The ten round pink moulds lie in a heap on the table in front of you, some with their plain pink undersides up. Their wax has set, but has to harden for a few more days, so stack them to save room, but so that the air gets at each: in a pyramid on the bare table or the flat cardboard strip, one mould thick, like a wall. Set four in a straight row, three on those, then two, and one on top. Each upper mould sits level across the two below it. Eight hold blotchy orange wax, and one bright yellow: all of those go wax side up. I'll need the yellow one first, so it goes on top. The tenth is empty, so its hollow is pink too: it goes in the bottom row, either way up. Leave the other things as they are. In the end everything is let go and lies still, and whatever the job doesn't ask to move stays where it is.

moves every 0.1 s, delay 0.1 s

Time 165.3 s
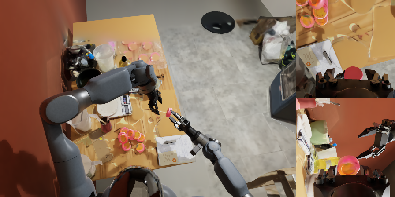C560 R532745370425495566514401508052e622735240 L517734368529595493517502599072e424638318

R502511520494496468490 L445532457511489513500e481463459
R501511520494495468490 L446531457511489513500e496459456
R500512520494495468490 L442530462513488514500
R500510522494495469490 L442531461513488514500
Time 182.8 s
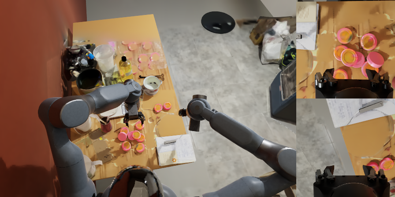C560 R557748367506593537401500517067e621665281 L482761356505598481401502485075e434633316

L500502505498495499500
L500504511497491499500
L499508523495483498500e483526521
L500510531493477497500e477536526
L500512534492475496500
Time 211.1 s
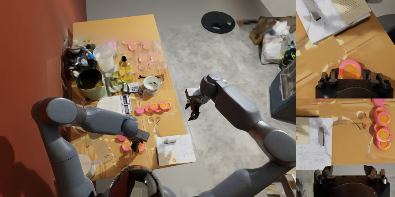C560 R558748368484599497491502600071e611653290 L489782328518598493464501407053e422639319

L502466508501498499490
L502460513501495500490
L506473539501493500490e507486490
L510488562501493499490e518500506
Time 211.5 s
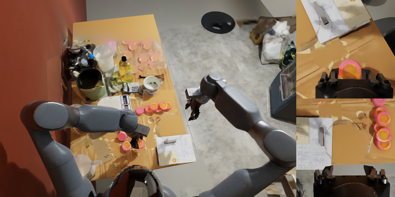C560 R558748368484599497491502600071e611653290 L490770334519598494469500405053e421635315

L509495574501492500490
L509495574501492500490
L509495574502493500490
L509495574502492500490
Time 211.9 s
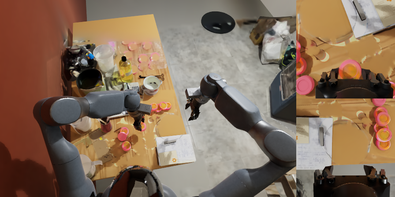C560 R558748368484599497491502600071e611653290 L493768362519598496478500402053e429639321

L509495571501492500490
L509494570501493499490e517531522
L507506552502495499490e509532520
L505517534502496499490
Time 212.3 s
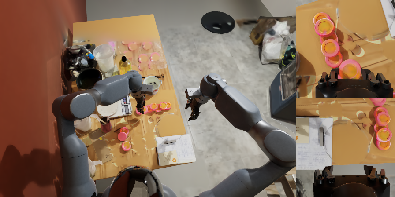C560 R558748368484599497491502600071e611653290 L495768388519598499487502401053e436649328

L503523512
L502522505
L500518501e494517507
L501514500e492516507
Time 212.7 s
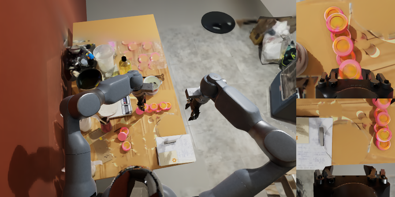C560 R558748368484599497491502600071e611653290 L495777391519598500488502401053e436657332

L502506500
hold
hold
hold
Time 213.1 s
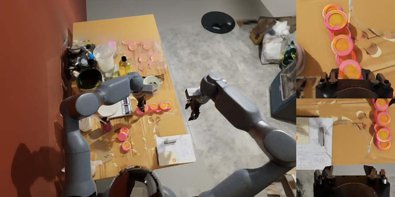C560 R558748368484599497491502600071e611654290 L496779390519598500488502401053e435660333

R490505494499500506500 L501499500500500500516
R480509489498501511500 L500499500500500500516
R466516478495501519500 L499491500500500500512
R453520472493501526500 L497482501
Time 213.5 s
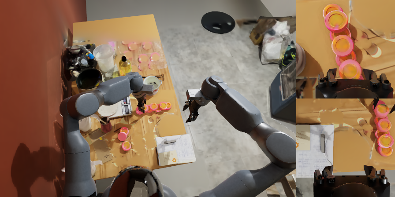C560 R550750363468595494491504600071e614659289 L495778390519598500489502401067e434659333

R448523469491502528500 L496473501e490490495
R445523468491502529500 L495469500e489488494
R444520469494505520500 L497473499
R444519469496509509500e510527492 L497479500
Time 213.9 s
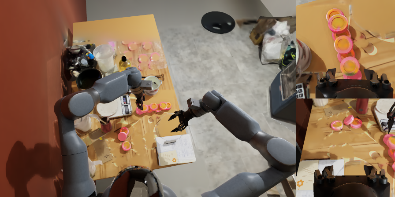C560 R528760352436576487495513599071e620671287 L494766391519598500489502401067e432655331

R437511468499511497500e504514498 L498490499
R437510467500514488500 L499497499
R434505465501512484500
R434505465501512484500
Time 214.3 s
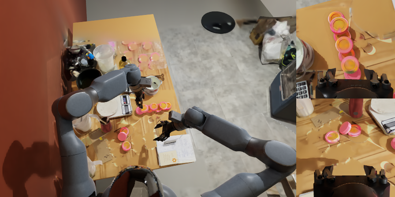C560 R504765342446584502520511597071e615672293 L493764391519598500489502401067e431653330

R438505468501511485500
R444507470501512484500e422453560
R459507478502509486500e427458545 Le495504502
R472506484501506489500e438467529 Le495505502
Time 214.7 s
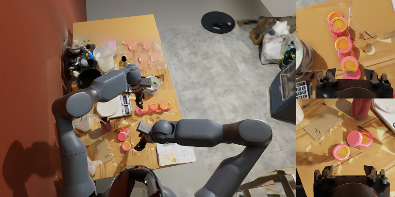C560 R482767331464592512539504592071e596662310 L493764391519598500488502401067e431653330

R487502493501502495500 L501501499
R497500501 L500500499
hold
hold
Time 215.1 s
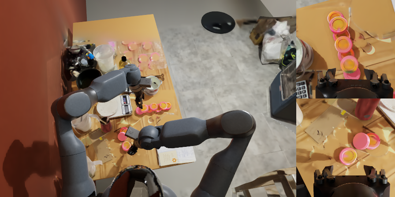C560 R479768329468594513541501591071e584655315 L493764391519598500489502401067e430654330

hold
hold
hold
hold
